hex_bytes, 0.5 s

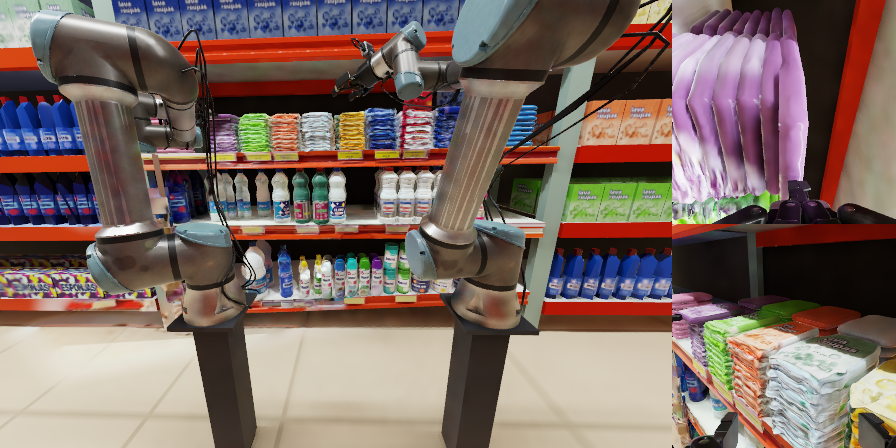R 23 -236 995, -67 34 66, 70 0 72, 87. L -497 -196 1077, 59 0 80, 0 -100 0, 0. Camera -49, 0 25 97, 100 2 0

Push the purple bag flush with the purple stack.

8008008008008008000107EF8637E5800800800FFF
